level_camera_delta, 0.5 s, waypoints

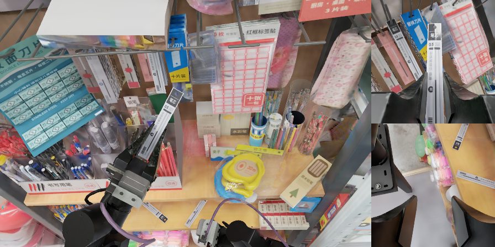R -39 919 248, -84 45 29, 30 -6 95, 51. L -101 438 328, 54 -55 63, 84 43 -34, 21. Camera 1065, -8 78 61, 99 10 0

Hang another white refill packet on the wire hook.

R407565560501532516499 L455438518508482465488
